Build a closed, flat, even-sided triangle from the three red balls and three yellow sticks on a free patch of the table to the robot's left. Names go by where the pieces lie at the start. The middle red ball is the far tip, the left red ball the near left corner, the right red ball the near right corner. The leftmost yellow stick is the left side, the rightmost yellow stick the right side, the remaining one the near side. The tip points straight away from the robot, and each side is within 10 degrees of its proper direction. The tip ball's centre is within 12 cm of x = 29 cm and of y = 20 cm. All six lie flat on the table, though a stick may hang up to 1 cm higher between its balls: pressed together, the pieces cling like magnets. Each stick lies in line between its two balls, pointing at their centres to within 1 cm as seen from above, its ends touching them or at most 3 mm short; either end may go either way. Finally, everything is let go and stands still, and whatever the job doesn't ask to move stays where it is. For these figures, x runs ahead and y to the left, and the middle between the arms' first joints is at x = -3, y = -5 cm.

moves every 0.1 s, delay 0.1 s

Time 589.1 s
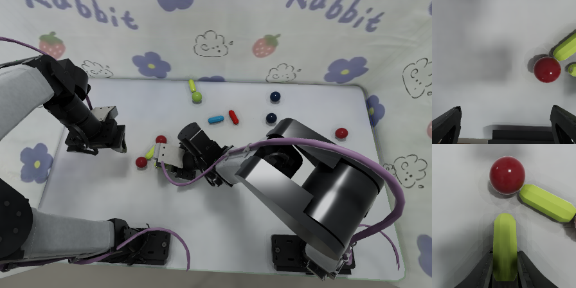C570 R457652285421561505506501600018 L423631290502598478600500506074

R488498503502498504490
R490498502501499503490
R492498501
R493498501
R493497501
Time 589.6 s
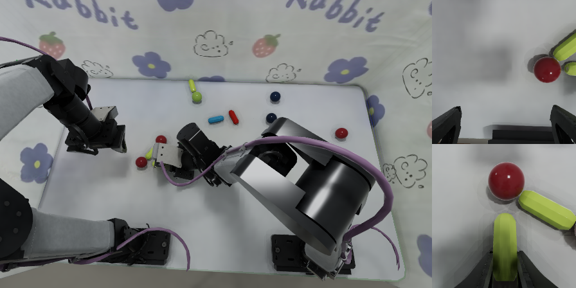C570 R455652286419559505506500600018 L423631290502598478600500506074

R493498501
R493498501
R495498501
R497498501
R498498501
R498498501
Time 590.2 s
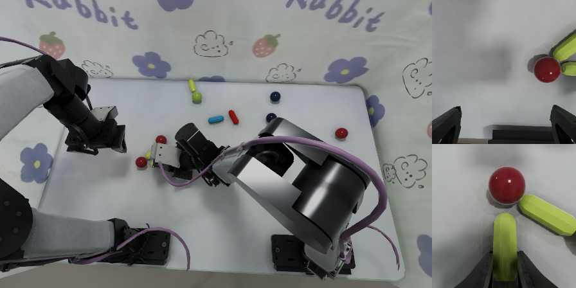C570 R454652286419558505505500600018 L423631290502598478600500506074

R499497501
R499498501
R499498501
R499497501
R499498501
R499498501
R499498500
R499498500
R499498500
R499498500
R499498501
R499498500
R499498500
R499498500
hold
R500498500501499501517
R499498500501499501517
R500498500501499501513
